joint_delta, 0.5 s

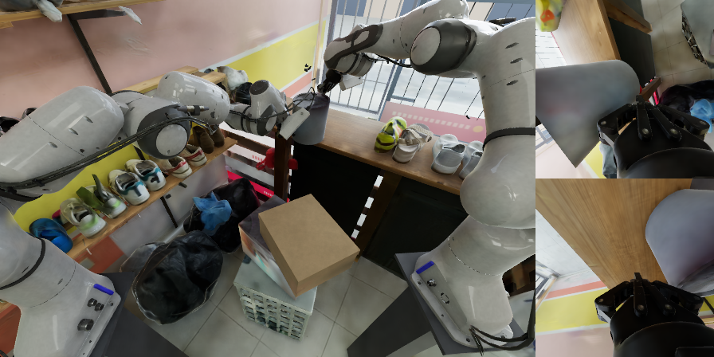R joints 1 50 11 -71 12 143 -39, 834 -304 143, 35 31 -89, -60 80 4, 0. L joints -45 69 2 -57 -9 162 -70, 663 -153 50, 41 -42 -81, -40 71 -57, 0. Camera -235 0 624, 73 -3 -69, -6 -100 -2

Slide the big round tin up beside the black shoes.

R487441500502500438508501 L509406471302507614559501
